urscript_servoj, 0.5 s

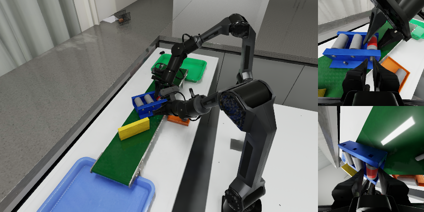R joints 14 104 -65 52 44 20, 364 -74 110, 19 63 -75, -59 -54 -60, 38. L joints -43 101 -48 16 -17 -12, 326 -24 105, 57 -60 -56, -73 -68 -1, 9. Camera 152 588 683, 23 -70 -67, -95 -31 0
servoj([0.2384, 1.8176, -1.1287, 0.9154, 0.7729, 0.3432]) # right
rq_move(158) # right
servoj([-0.7473, 1.7642, -0.8328, 0.2715, -0.3041, -0.2084]) # left
rq_move(231) # left

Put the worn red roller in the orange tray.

servoj([0.2392, 1.8214, -1.1283, 0.9203, 0.7657, 0.3377]) # right
rq_move(255) # right
servoj([-0.7468, 1.7641, -0.8308, 0.2715, -0.3090, -0.2124]) # left
rq_move(255) # left
